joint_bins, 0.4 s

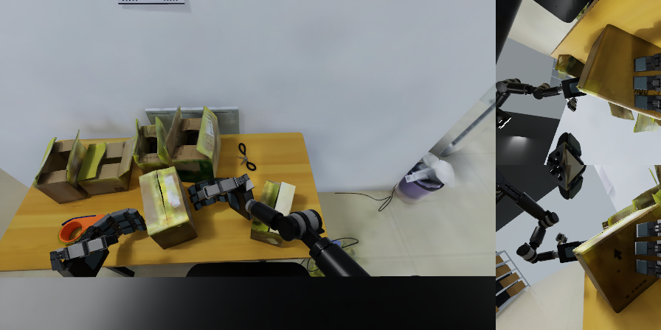R joints 107 -100 -96 -54 12 19 70, 389 154 198, -51 83 23, -18 -36 91, 114, tips -110 -42 144, -162 -173 126, -135 -194 125, -108 -212 118. L joints -73 -36 -8 100 74 -94 -50, 282 367 179, 9 -97 23, 55 -15 -82, 114, tips -110 43 144, -159 171 126, -133 193 126, -107 212 119. Torso joints 27. Base. Head 0 54. Camera 42 2 860, 58 0 -81, 0 -100 0

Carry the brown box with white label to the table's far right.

131 128 128 131 128 128 128 255 128 128 128 128 128 128 128 128 128 128 128 128 127 130 128 128 127 130 127 255 128 128 128 128 128 128 128 128 128 128 128 128 128 128 128 128 128 128
